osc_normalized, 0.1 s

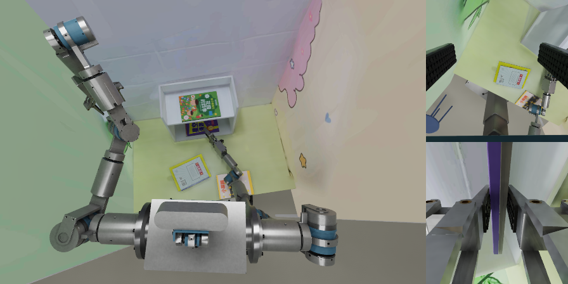R 567 34 48, 78 58 -24, -26 -5 -96, 16. L 462 389 557, 0 2 -100, 66 -75 -2, 91. Camera 55 -48 1349, 32 2 -95, 4 -100 -1

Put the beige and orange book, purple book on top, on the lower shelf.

[0.003, 0.000, 0.012, 0.000, 0.000, 0.000, 0.33, 0.000, 0.000, 0.000, 0.000, 0.000, 0.000, -0.95]
